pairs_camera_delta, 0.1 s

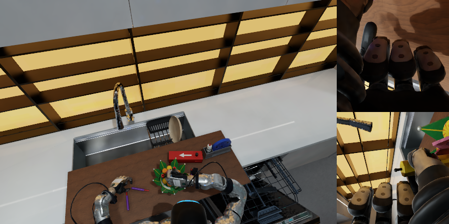R 11 290 856, -37 -31 88, 90 -37 24, 14, tips 14 -93 141, 11 -117 139, 12 -90 92, 28 -90 92, 44 -95 87. L -209 406 955, 54 60 59, 17 -77 62, 22, tips -7 96 134, -8 130 134, 0 97 84, 14 99 85, 28 102 82. Camera 1038, -1 -63 -78

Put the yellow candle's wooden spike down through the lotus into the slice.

R: position x=+0 y=+1 z=-1 rotation rx=+0.0 ry=-0.5 rz=+0.0 grip=+15 thumb thumb_x=+0 thumb_y=+0 thumb_z=+0 index index_x=+0 index_y=+0 index_z=+0 middle middle_x=+0 middle_y=+0 middle_z=+0 | L: position x=+0 y=+0 z=+0 rotation rx=+0.0 ry=-0.1 rz=-0.1 grip=+3 thumb thumb_x=+0 thumb_y=+0 thumb_z=+0 index index_x=+0 index_y=-1 index_z=+0
